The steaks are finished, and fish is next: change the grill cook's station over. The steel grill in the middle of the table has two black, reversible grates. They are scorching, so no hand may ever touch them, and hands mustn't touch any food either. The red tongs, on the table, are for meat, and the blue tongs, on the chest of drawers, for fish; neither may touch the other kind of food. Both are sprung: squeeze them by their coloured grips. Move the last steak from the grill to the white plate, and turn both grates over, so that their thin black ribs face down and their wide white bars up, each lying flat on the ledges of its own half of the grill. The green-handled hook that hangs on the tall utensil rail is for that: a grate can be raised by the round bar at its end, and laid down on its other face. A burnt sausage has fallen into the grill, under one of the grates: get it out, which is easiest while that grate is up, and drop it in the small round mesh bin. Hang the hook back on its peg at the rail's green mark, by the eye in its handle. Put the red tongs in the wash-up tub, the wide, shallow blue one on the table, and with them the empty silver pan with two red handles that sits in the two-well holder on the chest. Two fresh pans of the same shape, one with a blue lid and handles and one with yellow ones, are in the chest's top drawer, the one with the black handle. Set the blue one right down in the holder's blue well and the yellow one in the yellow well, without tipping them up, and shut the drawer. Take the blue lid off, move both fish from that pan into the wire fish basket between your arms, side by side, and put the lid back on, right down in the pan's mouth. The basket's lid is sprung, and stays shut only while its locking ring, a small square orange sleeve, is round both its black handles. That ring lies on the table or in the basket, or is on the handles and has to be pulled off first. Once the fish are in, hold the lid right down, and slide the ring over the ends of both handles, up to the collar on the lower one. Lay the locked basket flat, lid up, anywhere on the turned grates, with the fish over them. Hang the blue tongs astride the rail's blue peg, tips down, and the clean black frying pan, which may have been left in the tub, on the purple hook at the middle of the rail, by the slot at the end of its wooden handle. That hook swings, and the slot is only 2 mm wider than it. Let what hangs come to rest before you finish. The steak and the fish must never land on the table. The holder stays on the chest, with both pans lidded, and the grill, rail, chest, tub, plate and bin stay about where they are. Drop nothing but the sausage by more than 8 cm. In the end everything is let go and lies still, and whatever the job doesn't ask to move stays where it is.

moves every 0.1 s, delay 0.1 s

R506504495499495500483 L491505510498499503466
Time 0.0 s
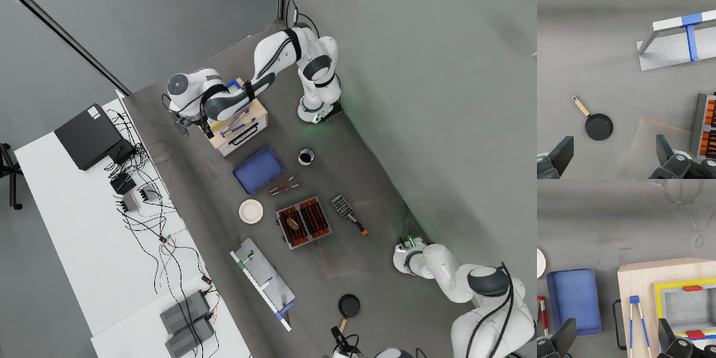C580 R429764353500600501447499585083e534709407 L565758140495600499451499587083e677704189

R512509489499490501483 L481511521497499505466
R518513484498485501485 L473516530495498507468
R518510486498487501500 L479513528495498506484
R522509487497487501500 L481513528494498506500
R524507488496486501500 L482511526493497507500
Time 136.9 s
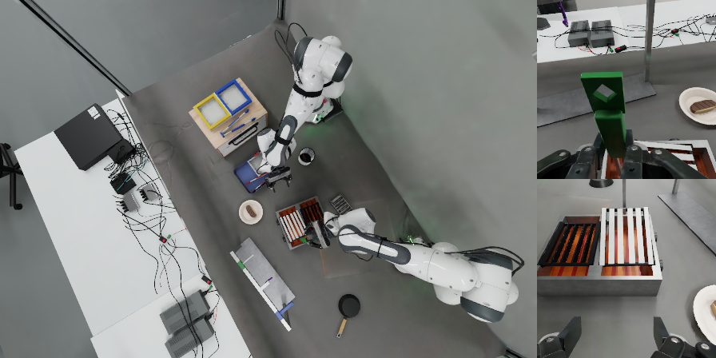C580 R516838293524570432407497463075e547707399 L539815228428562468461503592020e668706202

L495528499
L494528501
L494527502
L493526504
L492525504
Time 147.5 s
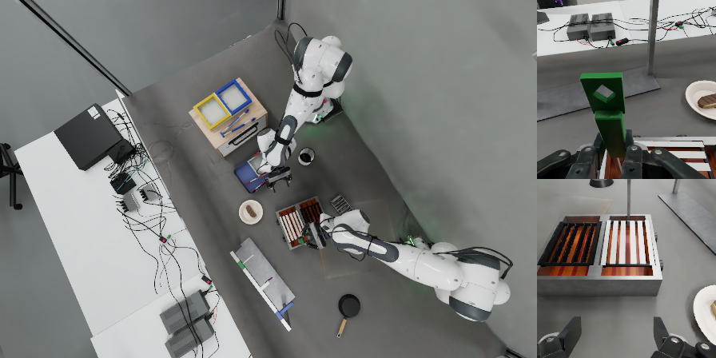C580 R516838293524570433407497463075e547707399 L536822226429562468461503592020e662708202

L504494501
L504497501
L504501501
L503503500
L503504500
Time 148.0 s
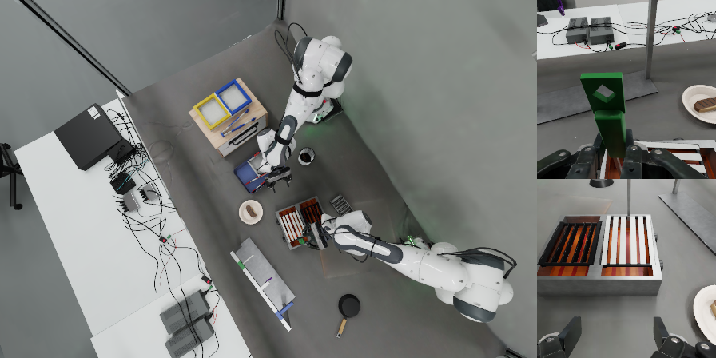C580 R516838293524570433407497463075e547707399 L537820226428562469462502592020e664707202

L503504500
L503504500
L503504500
L503504500
L503503500
L502502500
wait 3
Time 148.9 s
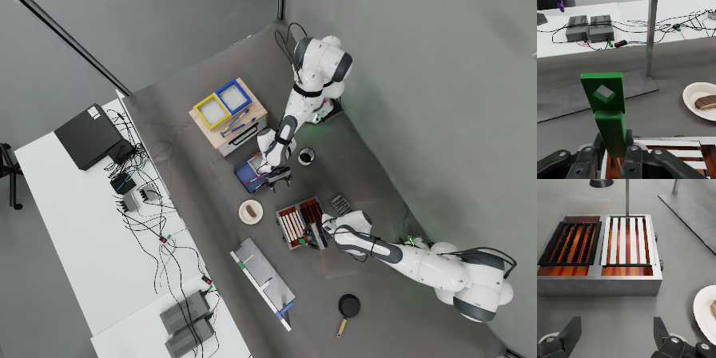C580 R516838293524570433407497463075e547707399 L538821226428562469462503592020e664707202

L500502500
L500505500
L500507500
L499508500
L498510500
L497511500
L496512500
L496513501
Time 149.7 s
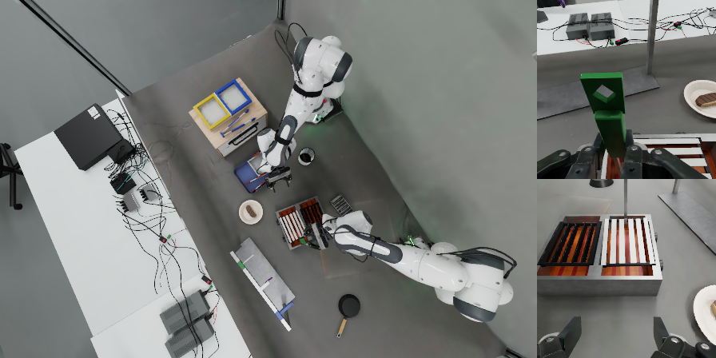C580 R516838293524570433407497463075e547707399 L538822226429563469461502592020e664707202

L496516501
L496518500
L496522500
L496524500
L496526499
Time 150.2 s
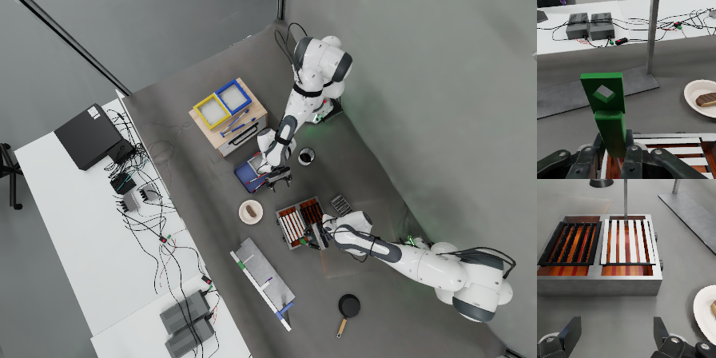C580 R516838293524570433407497463075e547707399 L539823226428562469461502592020e663708202

L496526499
L495522499
L494517498
L495512493
L496509488
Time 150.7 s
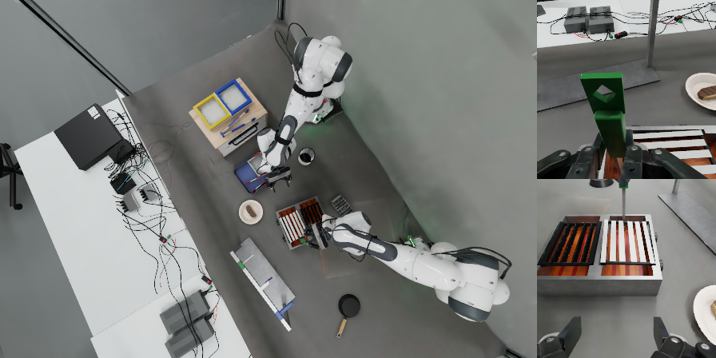C580 R516838293524570433407497463075e547707399 L540828226429563469462502592020e661709202

L497508485
L498508486
L498507487
L499506488
L500505487
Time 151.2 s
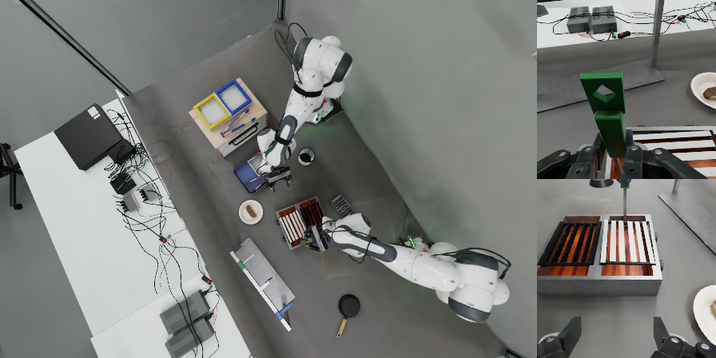C580 R516838293524570433407497463075e547707399 L540829223429563468461502592020e661709201

L501504486
L501503486
L500501489
L500500492
L499499494
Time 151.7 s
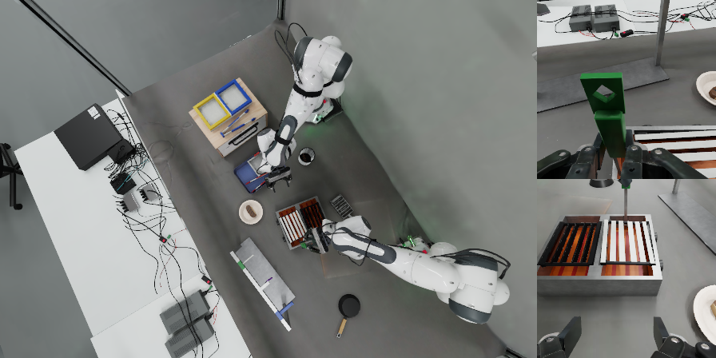C580 R516838293524570433407497463075e547707399 L541830221429563468461502592020e661709200

L499499494
L499500494
L499500494
L499500494
L499500494
L499500494
L500500494
L500500494
L500500495
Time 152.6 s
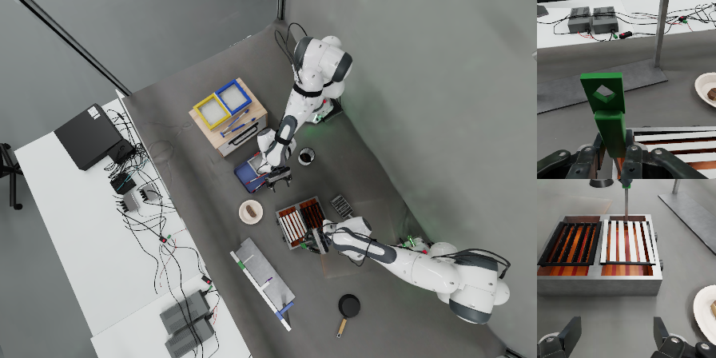C580 R516838293524570433407497463075e547707399 L540830220428562469462501592020e661708200

L500500495
L500500495
L500500495
L500500495
L500500495
L500500495
L500500495
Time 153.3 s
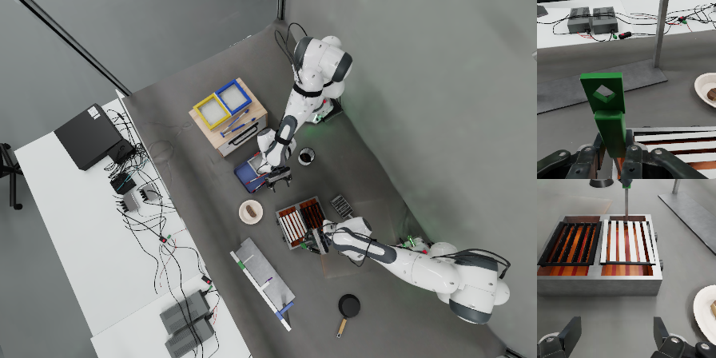C580 R516838293524570433407497463075e547707399 L540830220428562470462501592020e661708200

L500499499
L500498503
L500497507
L499497510
L498497514
L497497517
L496498521
L494498523
L494499521
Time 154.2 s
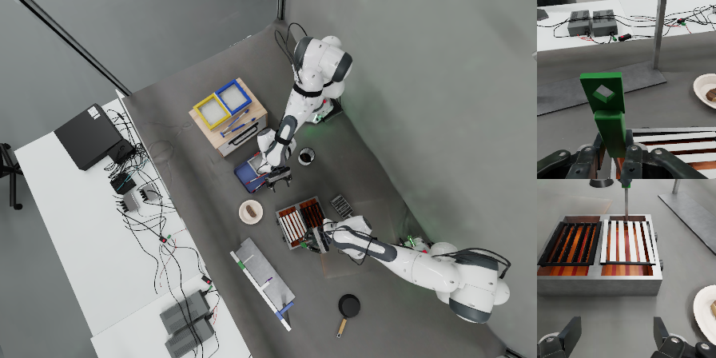C580 R516838293524570433407497463075e547707399 L540829222427561469462502592020e661708201

L494500518
L495501516
L496502514
L496500514
L496497514
L496494514
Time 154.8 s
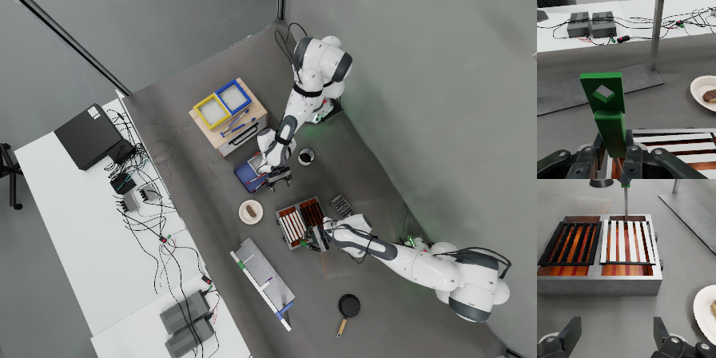C580 R516838293524570433407497463075e547707399 L540828223427561469462502592020e661708201

L496491514
L496489514
L497488513
L497488514
L498487514
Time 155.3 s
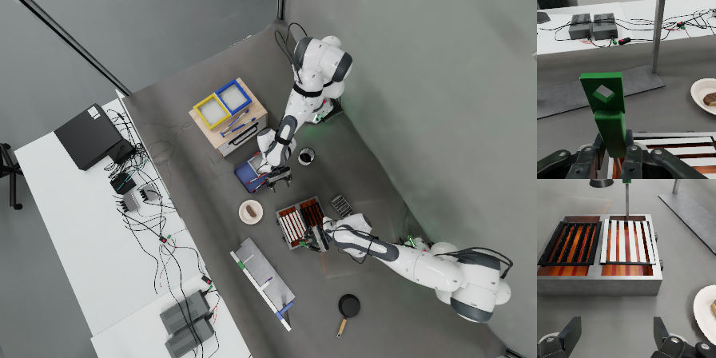C580 R516838293524570433407497463075e547707399 L539826223427560468461502592020e663708201

L497486514
L497486515
L497487515
L497488516501501497490
L496489517502501497490
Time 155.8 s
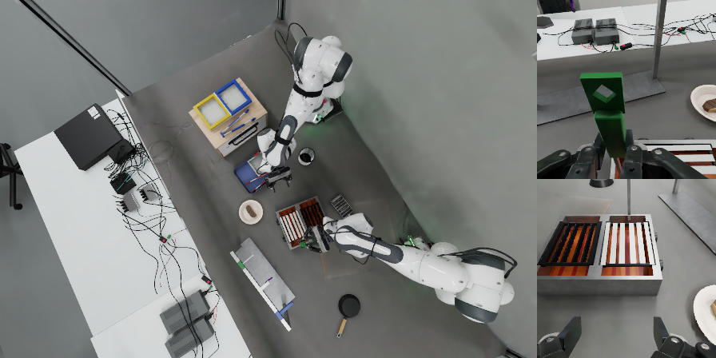C580 R516838293524570433407497463075e547707399 L539821222427560467460503592020e665707201

L495490517502501497490
L495496517502501498490
L496502517502502498490
L497508517502502498490
L497511517502502497490
